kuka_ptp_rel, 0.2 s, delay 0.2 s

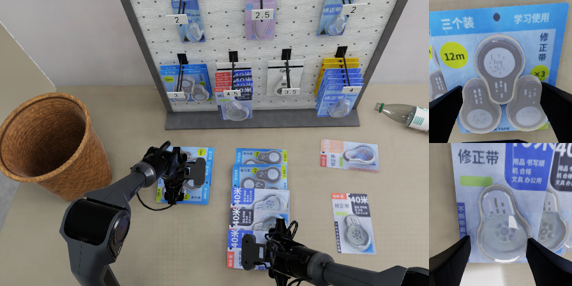R joints 65 100 -43 -15 29 -17, 169 -58 34, 22 4 -98, 98 0 22, 66. L joints -13 110 -62 4 36 78, 363 226 32, 18 -1 -98, -98 0 -18, 90. Camera 4 -2 927, 48 13 -87, 8 -99 -11

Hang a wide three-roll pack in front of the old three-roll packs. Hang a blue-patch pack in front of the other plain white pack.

R: PTP_REL {A1 -5.58, A2 -3.29, A3 1.17, A4 5.23, A5 -4.04, A6 -0.86}
R: GRIP(24.7)
L: PTP_REL {A1 0.68, A2 -3.85, A3 3.71, A4 -2.95, A5 -6.01, A6 -4.59}
L: GRIP(49.0)
